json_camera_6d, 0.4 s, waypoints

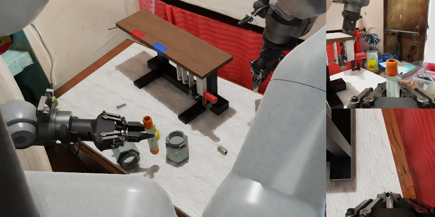R 251 -62 941, -5 55 83, 78 -50 37, 11. L -31 54 785, 99 4 9, 4 70 -72, 20. Camera 736, -12 -70 -70
{"right": {"position": [0.251, -0.062, 0.941], "rotation": [-0.623, -0.668, 0.406, 0.781, -0.501, 0.373], "gripper": 0.011}, "left": {"position": [-0.031, 0.054, 0.785], "rotation": [0.095, -0.716, -0.691, 0.037, 0.697, -0.717], "gripper": 0.020}}

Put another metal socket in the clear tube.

{"right": {"position": [0.160, -0.046, 0.815], "rotation": [-0.885, -0.420, 0.199, 0.450, -0.664, 0.597], "gripper": 0.000}, "left": {"position": [-0.031, 0.053, 0.784], "rotation": [0.095, -0.716, -0.692, 0.037, 0.697, -0.716], "gripper": 0.007}}
